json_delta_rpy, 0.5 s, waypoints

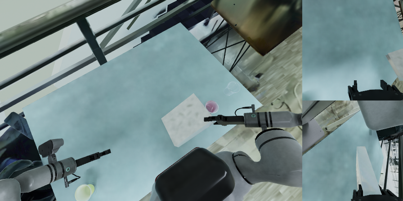R 138 -267 206, 53 59 -61, 43 43 79, 40. L 288 203 175, -6 -58 -81, -28 -78 57, 64. Camera 171 24 855, 28 -19 -94, -56 -83 0

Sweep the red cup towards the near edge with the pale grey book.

{"right": {"position": {"x": 3.9, "y": 33.3, "z": -29.1}, "rotation": {"roll": -1.1, "pitch": -0.4, "yaw": 2.5}, "grip": 0.00}, "left": {"position": {"x": 0.0, "y": 0.1, "z": 0.1}, "grip": 0.99}}
